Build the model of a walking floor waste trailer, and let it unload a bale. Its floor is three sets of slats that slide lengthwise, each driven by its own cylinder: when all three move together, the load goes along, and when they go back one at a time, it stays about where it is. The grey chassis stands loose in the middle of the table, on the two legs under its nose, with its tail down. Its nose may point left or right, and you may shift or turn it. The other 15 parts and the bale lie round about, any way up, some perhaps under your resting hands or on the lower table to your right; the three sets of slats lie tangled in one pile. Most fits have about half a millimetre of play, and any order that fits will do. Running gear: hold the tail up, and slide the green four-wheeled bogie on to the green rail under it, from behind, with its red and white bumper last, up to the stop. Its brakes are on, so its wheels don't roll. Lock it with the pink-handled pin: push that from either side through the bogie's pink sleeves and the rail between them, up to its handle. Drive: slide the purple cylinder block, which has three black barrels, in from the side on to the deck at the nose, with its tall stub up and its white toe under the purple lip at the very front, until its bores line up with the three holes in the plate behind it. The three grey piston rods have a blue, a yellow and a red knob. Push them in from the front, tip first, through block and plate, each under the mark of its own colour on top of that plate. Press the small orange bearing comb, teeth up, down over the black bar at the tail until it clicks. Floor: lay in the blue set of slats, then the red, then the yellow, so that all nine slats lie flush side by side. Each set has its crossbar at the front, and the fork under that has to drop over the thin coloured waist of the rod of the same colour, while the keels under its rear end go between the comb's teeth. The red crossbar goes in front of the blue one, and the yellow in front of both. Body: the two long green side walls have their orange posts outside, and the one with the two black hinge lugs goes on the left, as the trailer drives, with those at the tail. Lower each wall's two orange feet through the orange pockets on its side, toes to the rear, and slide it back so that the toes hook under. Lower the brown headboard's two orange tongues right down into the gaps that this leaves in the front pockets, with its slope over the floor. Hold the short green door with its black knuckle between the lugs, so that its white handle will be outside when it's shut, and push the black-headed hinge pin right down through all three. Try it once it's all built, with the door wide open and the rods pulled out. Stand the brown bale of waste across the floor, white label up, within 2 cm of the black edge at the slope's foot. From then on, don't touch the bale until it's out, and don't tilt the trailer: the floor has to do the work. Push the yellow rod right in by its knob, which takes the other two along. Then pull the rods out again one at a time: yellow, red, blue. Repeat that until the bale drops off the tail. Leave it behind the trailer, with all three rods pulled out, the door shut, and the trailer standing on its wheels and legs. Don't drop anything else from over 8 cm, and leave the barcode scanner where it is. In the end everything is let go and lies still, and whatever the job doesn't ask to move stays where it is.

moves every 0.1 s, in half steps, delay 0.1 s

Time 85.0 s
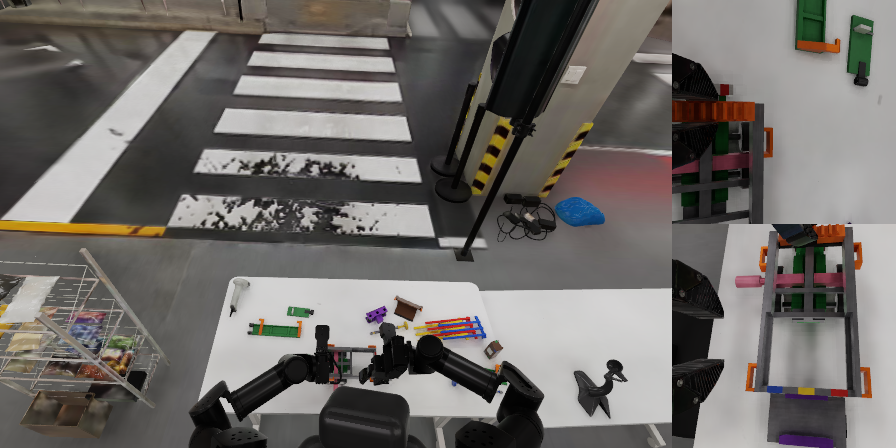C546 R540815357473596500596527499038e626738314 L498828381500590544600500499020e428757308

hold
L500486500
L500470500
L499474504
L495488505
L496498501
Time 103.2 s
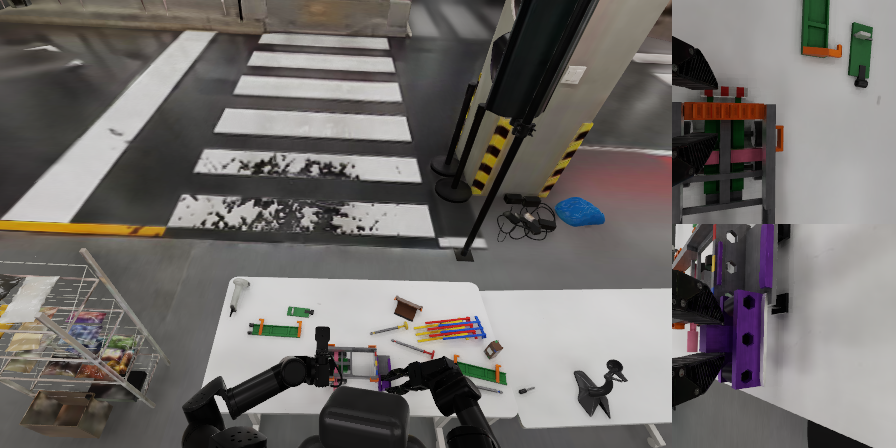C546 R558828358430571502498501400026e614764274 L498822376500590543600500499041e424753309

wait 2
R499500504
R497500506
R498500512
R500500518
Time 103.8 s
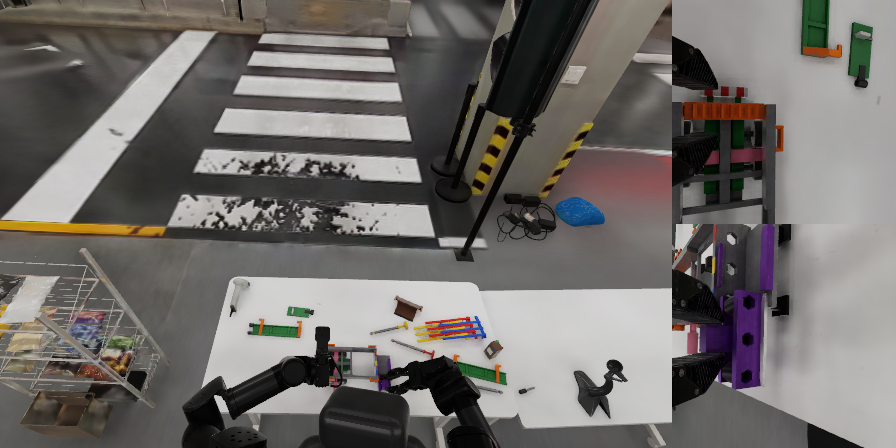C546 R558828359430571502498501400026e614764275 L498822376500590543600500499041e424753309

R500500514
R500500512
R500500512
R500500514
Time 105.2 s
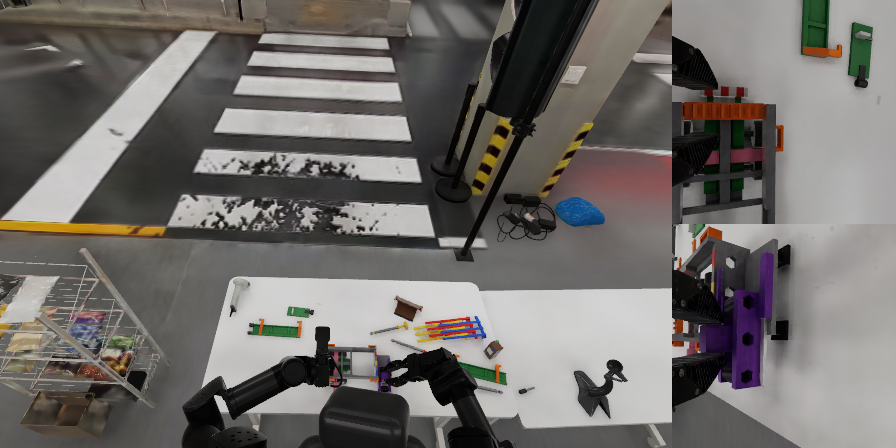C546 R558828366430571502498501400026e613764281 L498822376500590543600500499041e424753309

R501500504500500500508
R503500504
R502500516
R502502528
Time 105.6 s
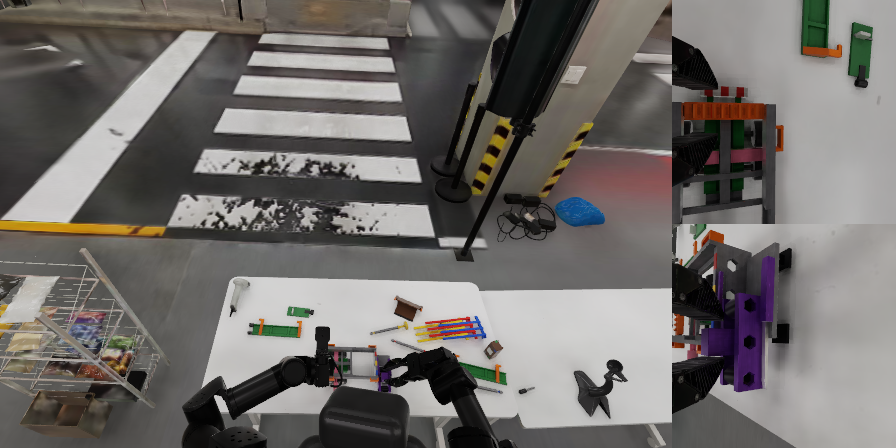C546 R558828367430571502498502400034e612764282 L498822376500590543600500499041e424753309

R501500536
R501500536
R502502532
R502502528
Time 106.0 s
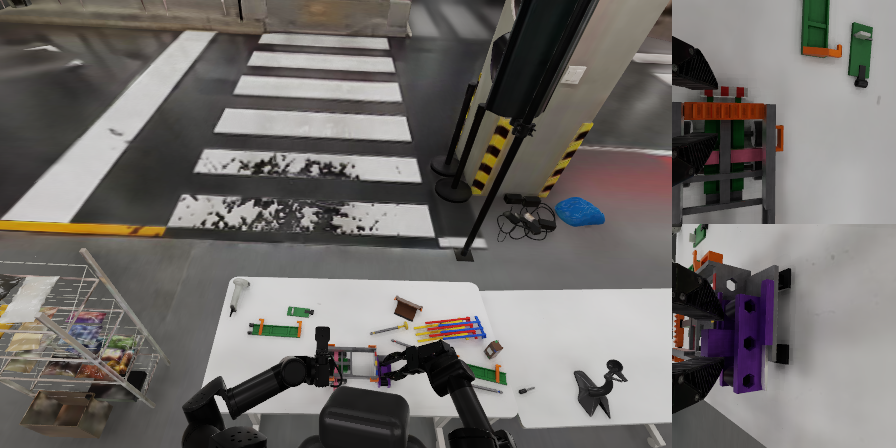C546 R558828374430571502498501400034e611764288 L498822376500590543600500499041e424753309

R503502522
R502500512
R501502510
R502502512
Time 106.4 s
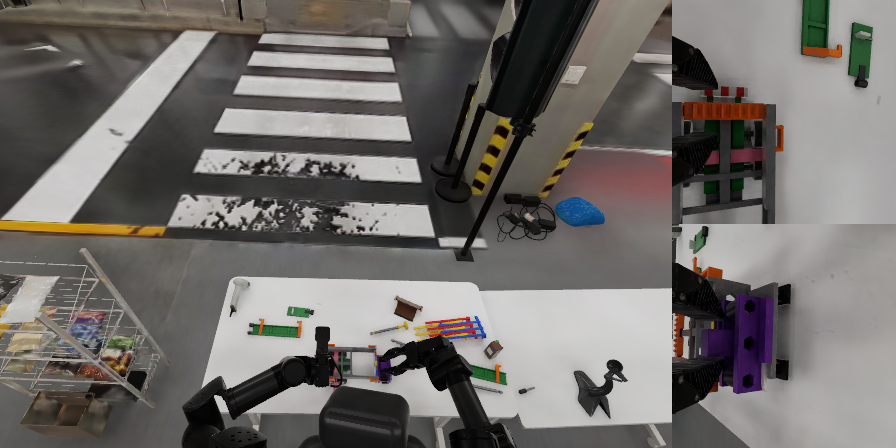C546 R558828377430571502498502400034e610763292 L498822376500590543600500499041e424753309

R502502516
R502502516
R502502514
R501502508
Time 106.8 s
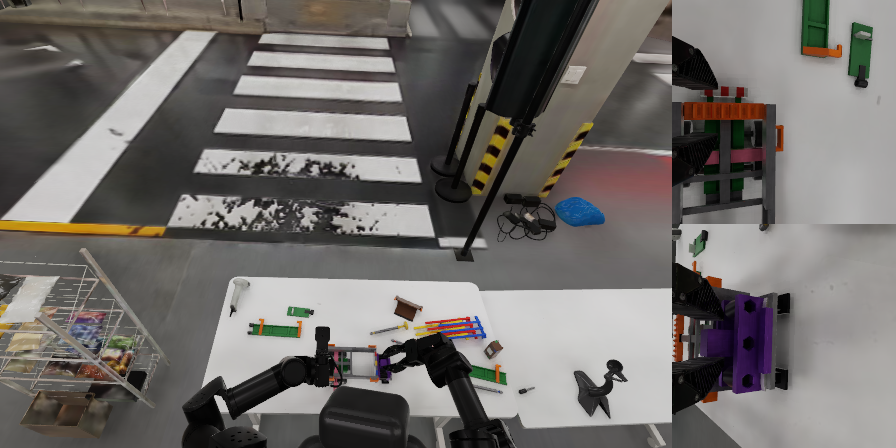C546 R558828380430571502498502400034e609763295 L498822376500590543600500499041e424753309

hold
hold
hold
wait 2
R500500500500500500514
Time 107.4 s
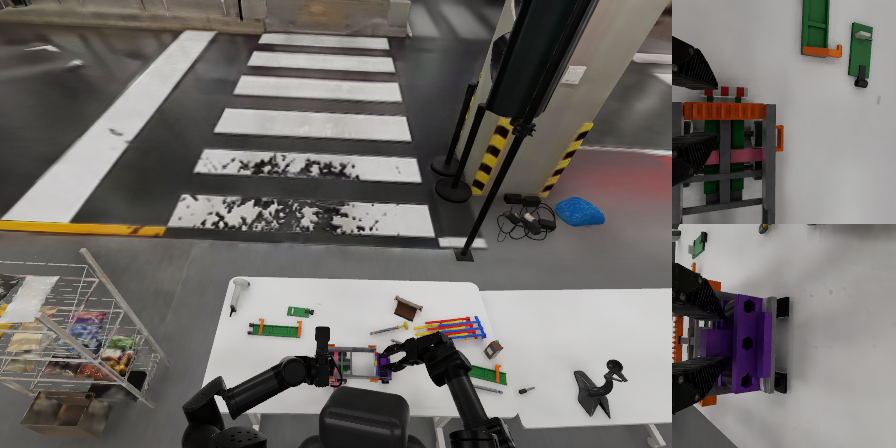C546 R558828381430571502498502400034e609763296 L498822376500590543600500499041e424753309

R500500500500500500514
R500500500500500500512
R500498500500500500505
R522476499
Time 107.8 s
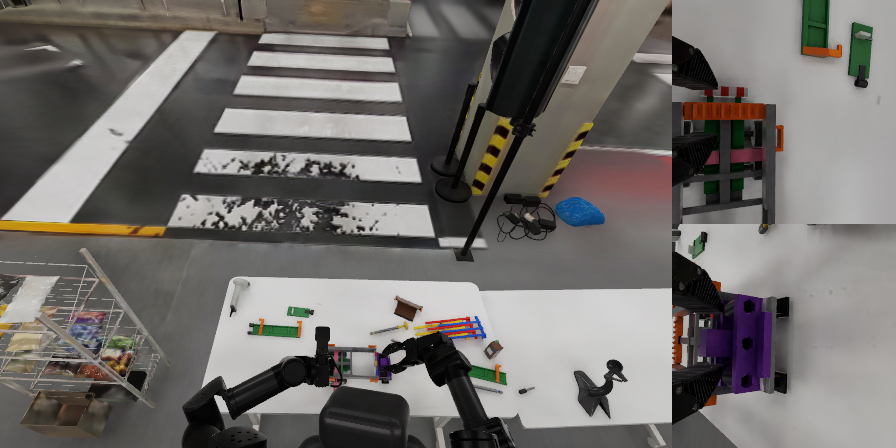C546 R558828381430571502498502400047e609763295 L498822376500590543600500499041e424753309

R544454498
R553450489506490497485
R543458474510478497485
R529470462512470496488
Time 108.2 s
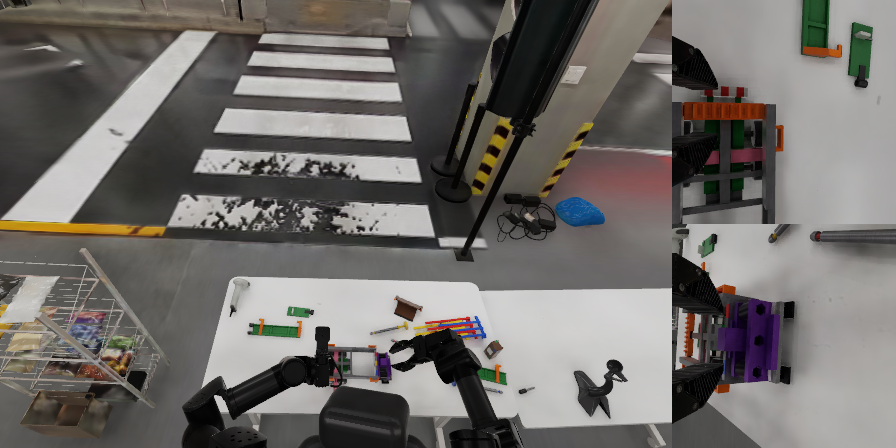C546 R565820379430572500504504400042e613761294 L498822376500590543600500499041e424753309

R523478461514466496500
R517482459514464496500
R519484459512464496500
R520486467512464496500
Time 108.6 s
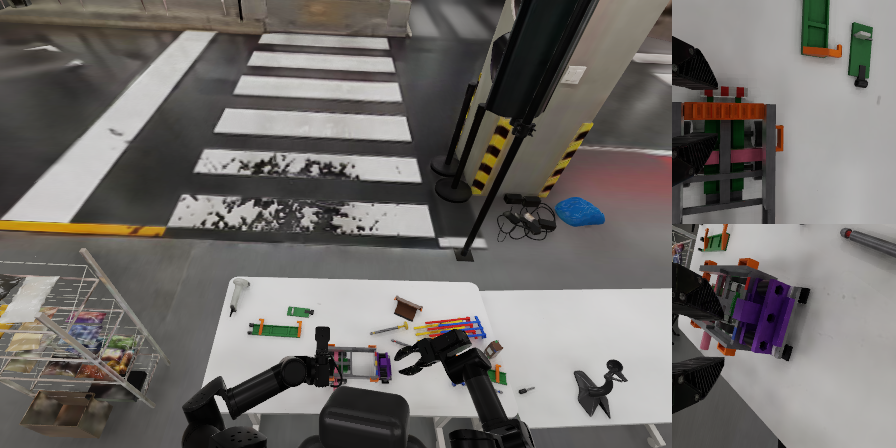C546 R569816371433574490529513405034e619757294 L498822376500590543600500499041e424753309

R519488475514464496500e531466522
R520494481514464496500
R520498487511464494500
R520500495511464494500e513462551
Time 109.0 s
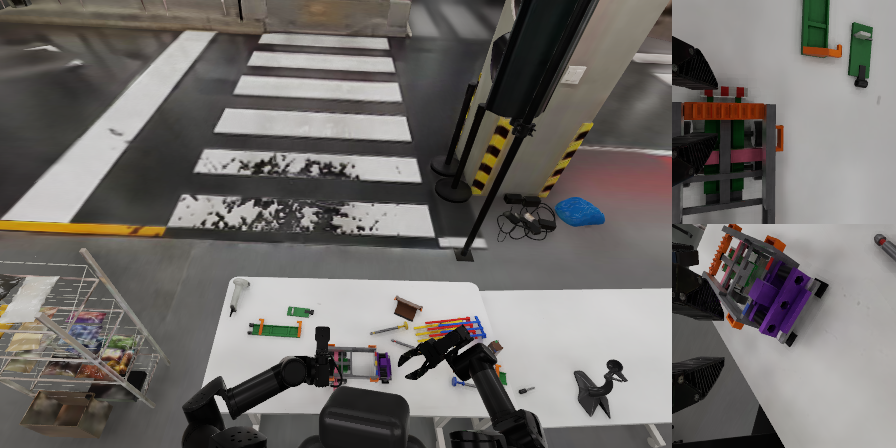C546 R572813366439577480553521418034e623752298 L498822376500590543600500499041e424753309

R520502501513464494500
R521506507512464496500
R519506509512464496500e485466567
R520506511513464494500
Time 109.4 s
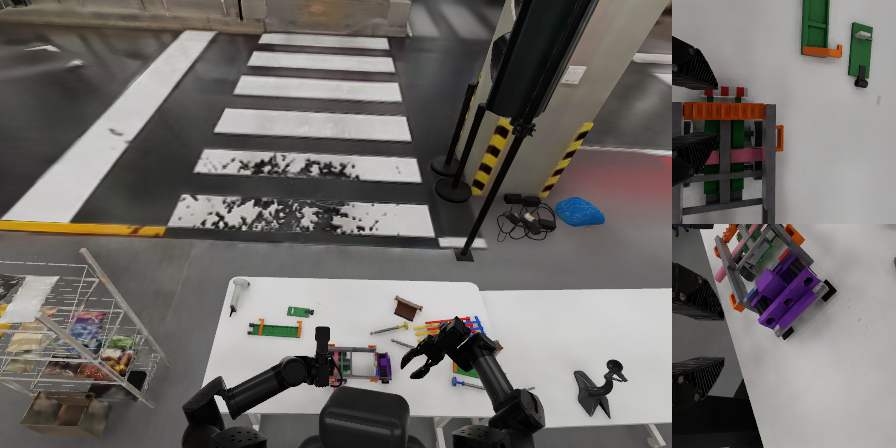C546 R576814366447580473573527437034e622746309 L498822376500590543600500499041e424753309

R520506511513464494500
R518506512512464496500
R520506513512466496500
R520506513513466494500
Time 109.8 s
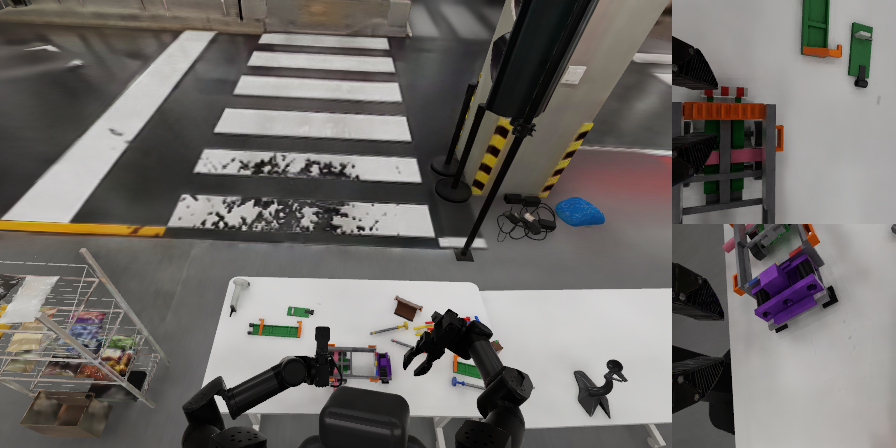C546 R579815367457584468587530461034e616740321 L498822376500590543600500499041e424753309

R520504511515468490500
R512500511508480497500e498432543
R510500513506478501500e504394556
R534506512509466495500e481378569
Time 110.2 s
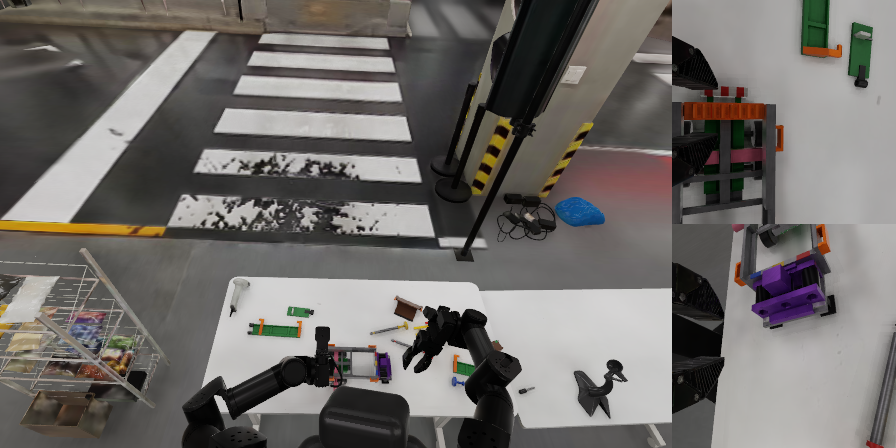C546 R578816369464587468593531479034e609734330 L498822376500590543600500499041e424753309

R554508511513456492500e483392557
R562504514517448492500e492406542
R565500519519442491500e502416530
R561498520521438491500e511428519
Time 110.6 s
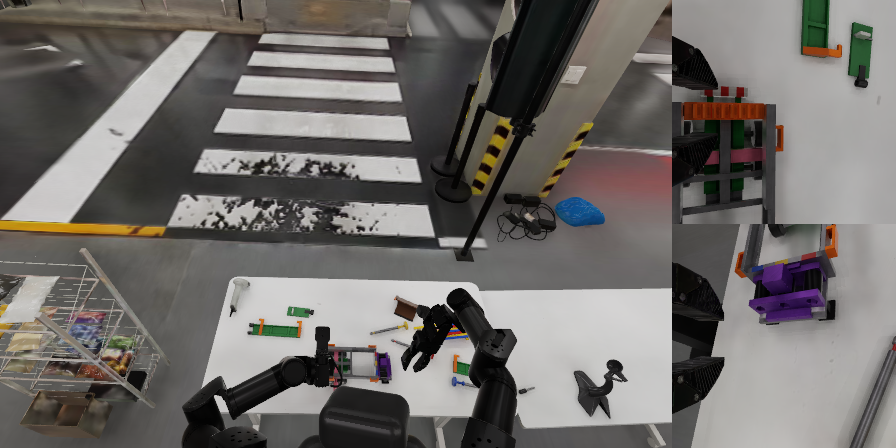C546 R580819370471590467595530497034e608723337 L498822376500590543600500499041e424753309

R551496519519440491500e517440508
R536498513517446494500
R521504507514458496500
R517508508512462496500
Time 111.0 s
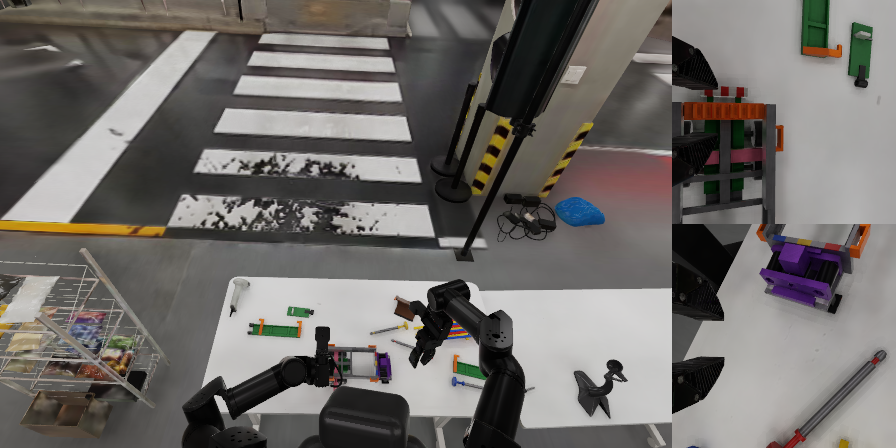C546 R589819374487595472591523535034e610713338 L498822376500590543600500499041e424753309

R514510516512462496500
R513512522514464498500
R516516530514464498500
R519520534512464496500e495486507
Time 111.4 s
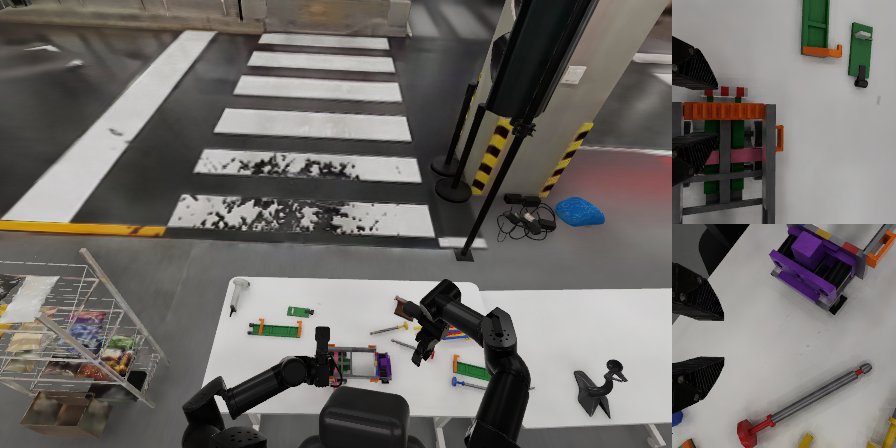C546 R592821379495598479579517559034e612711338 L498822376500590543600500499041e424753309

R516524542512462496500e485492510
R517528550514462496500
R517528548512468496500
R514524541510474497500
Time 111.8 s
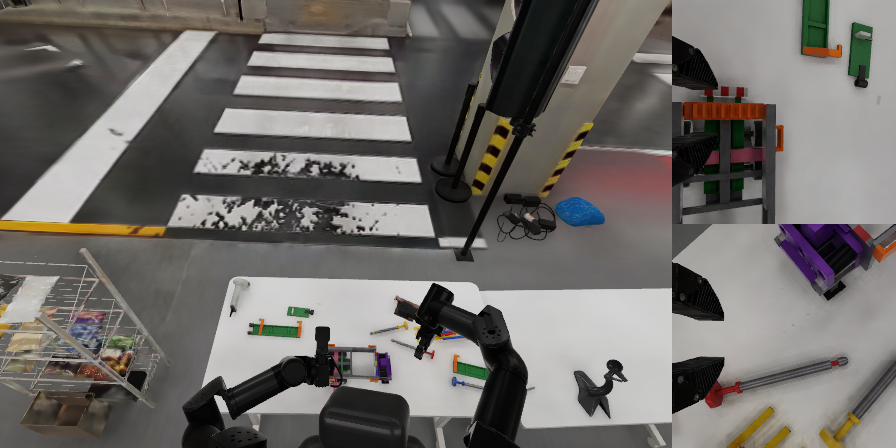C546 R595826389502599488560509579034e610710339 L498822376500590543600500499041e424753309

R513522533508478497500
R508514515504488497500
R506512513502490498500
R504512518504488499500
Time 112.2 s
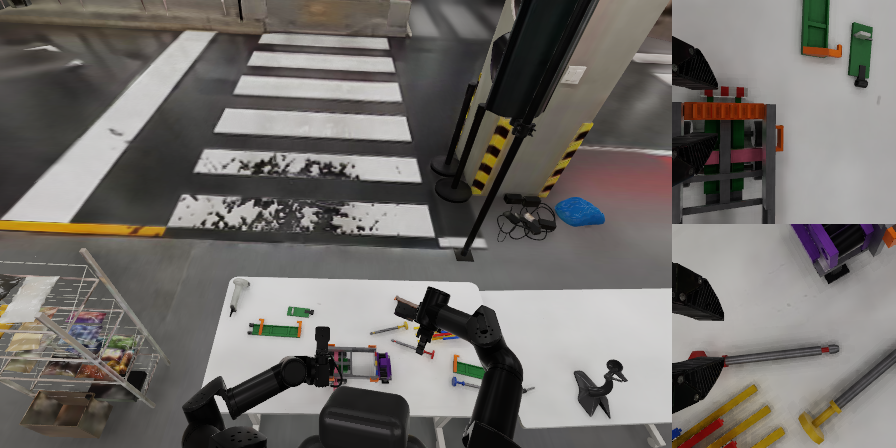C546 R597829395505600493550504587034e608711340 L498822376500590543600500499041e424753309

R504512516504488499500
R506510511502492500500
R504510512502492500500
R504510512502492500500
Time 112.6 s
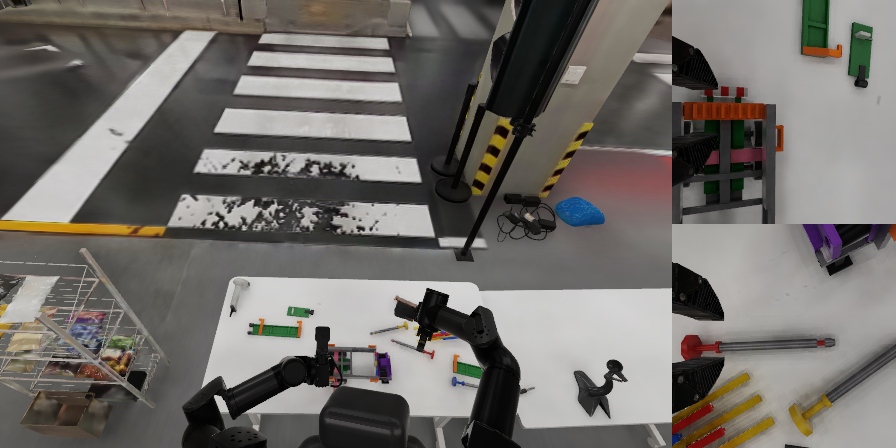C546 R598831398506600496543501590034e607712340 L498822376500590543600500499041e424753309

R503510510502492500500
R503508510502494500500
R503506504
hold
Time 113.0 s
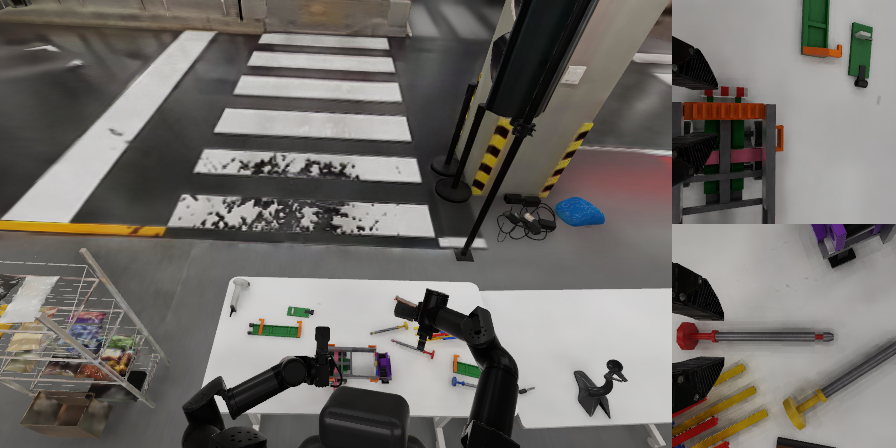C546 R599832401507600498539500592034e606714340 L498822376500590543600500499041e424753309

hold
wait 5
R501520496
R505536493
R505540489
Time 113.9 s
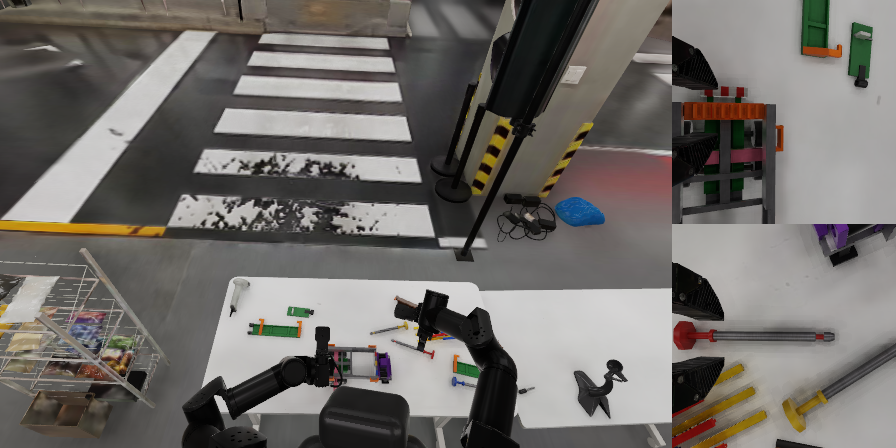C546 R599835400506600498538500592034e606715340 L498822376500590543600500499041e424753309

R503532495
R500524500
R500520502
R500512502
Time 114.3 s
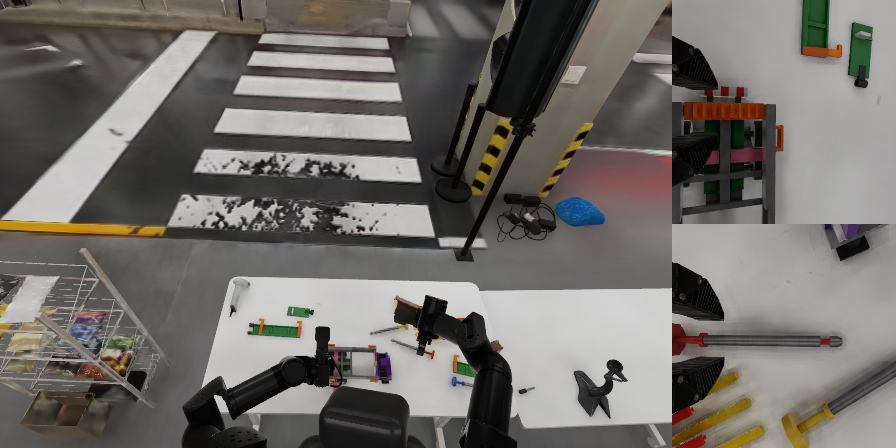C546 R600841399507600497538500592034e604720340 L498822376500590543600500499041e424753309

R500510500
R498512500
R498514500
R500514500
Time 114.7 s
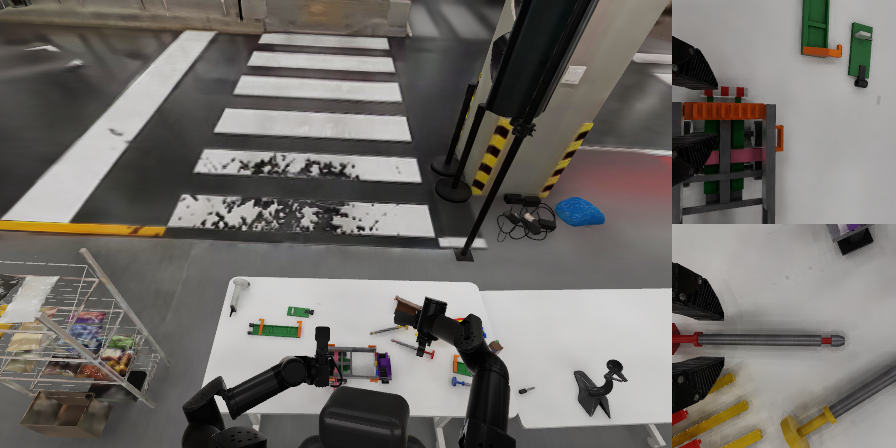C546 R600843399507600498538500592034e602722340 L498822376500590543600500499041e424753309

R500510502
R498506502
R498502502
hold
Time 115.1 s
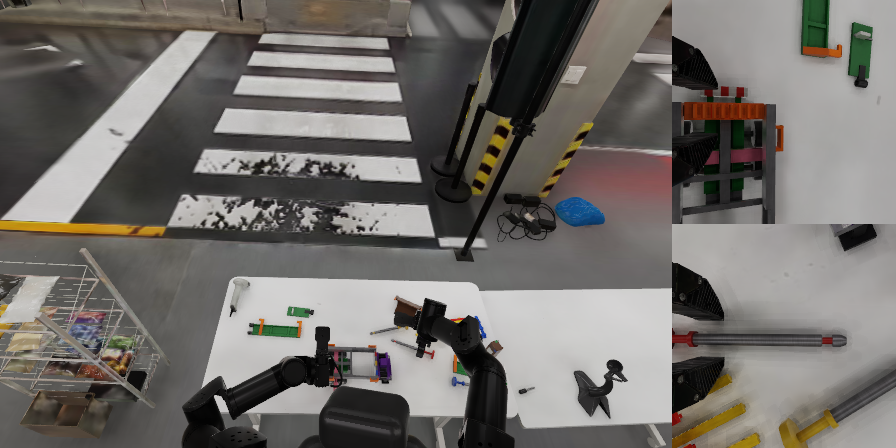C546 R600845399507600497538500592034e601724340 L498822376500590543600500499041e424753309

hold
hold
R498498500500502502467
R498498500500502502467
R500500500500500500476
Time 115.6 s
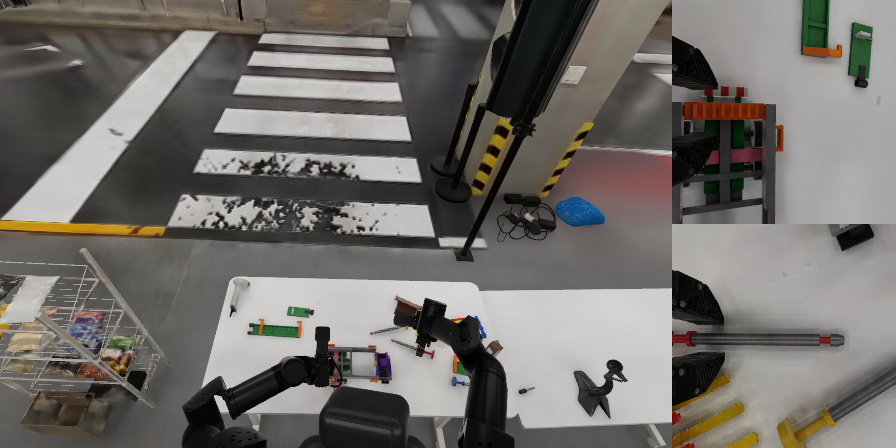C546 R600845399506600498539500592018e601724340 L498822376500590543600500499041e424753309

R500500500500500500491
R500500500500500500490
R500500500500500500490
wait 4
R500482500 L506498497502516500494
R500464500 L511498494502534498494
R503452504 L512496496502540500495
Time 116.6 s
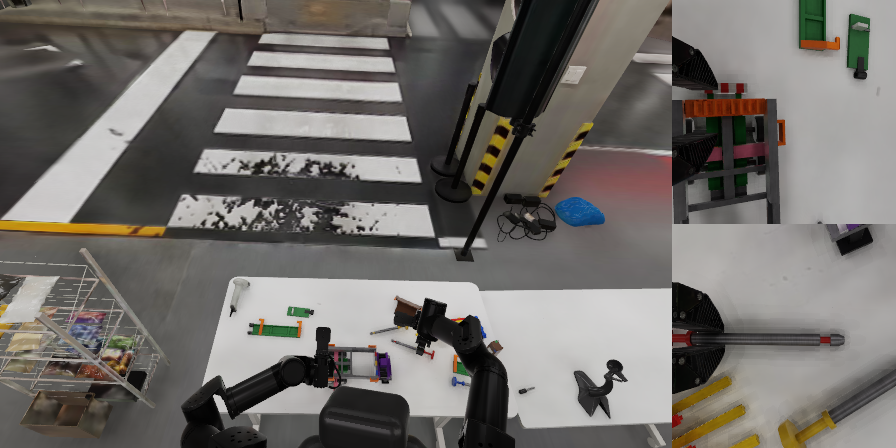C546 R600843399506600497539500592011e602722340 L499822375505590544600500491039e423752310

R503454504 L512494498502538500500
R500472502 L514496496502540500500
R500490502 L511496494502540500500
L511496494502538500500
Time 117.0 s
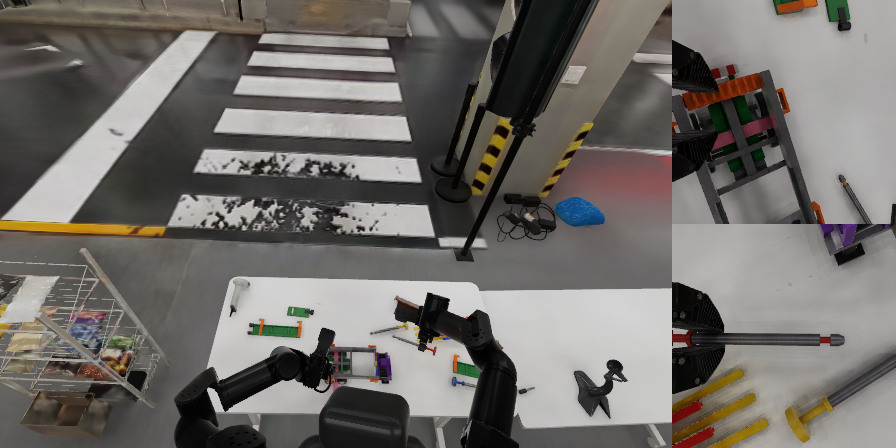C546 R600836399506600498539500592011e606716340 L502821374518589541593499462036e419747313

L513496494502538500500
L513496494502540500500
L511496494502540500500
L511496494502540500500
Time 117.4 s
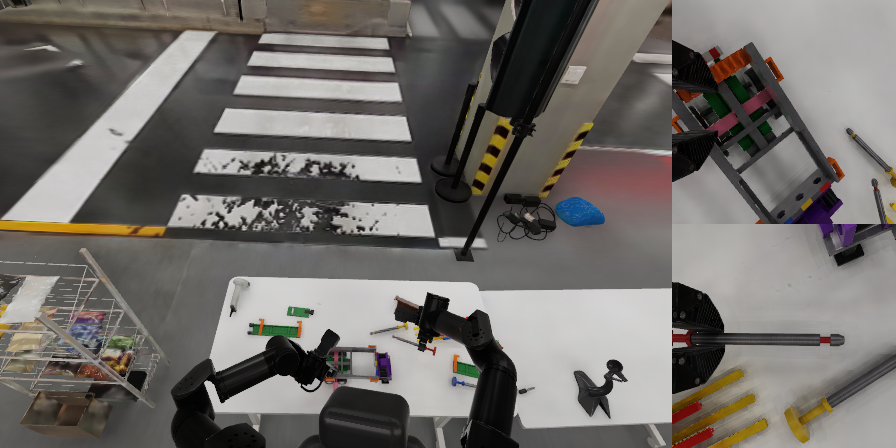C546 R600836399506600498539500592011e606716340 L505820373530589536578499438036e417742316

L513496494502540500500
L513496492502538500500
L511498492502538500500
L511498492502540498500
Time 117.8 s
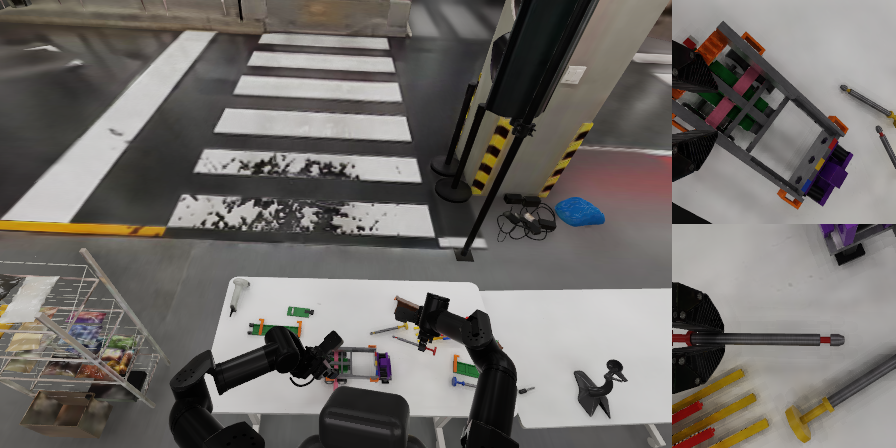C546 R600837399506600498539500592011e606716340 L508820371540588527557499418036e417737320

L511498492502540498500
L511498492502538500500
L513498490500538500500
L507500495500522500500
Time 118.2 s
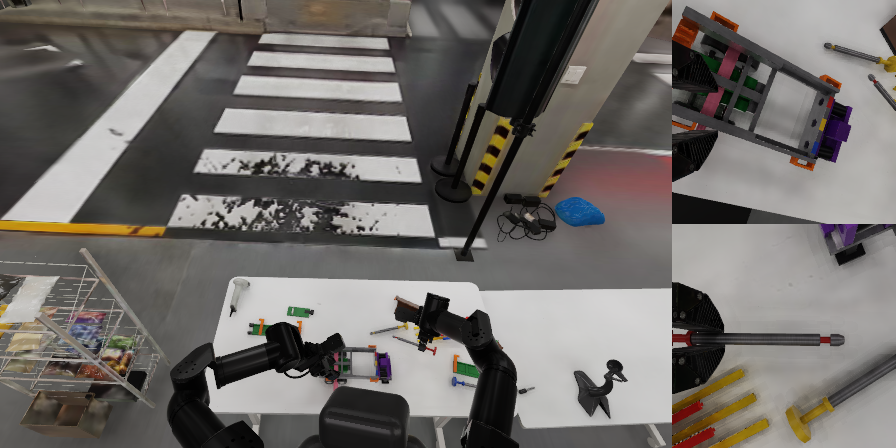C546 R600837399506600498539500592011e606716340 L511819370547587515532499405036e416732323

L508500497502522500500
L513500492502534500500
L510498497500524500500
L508500497500524500500
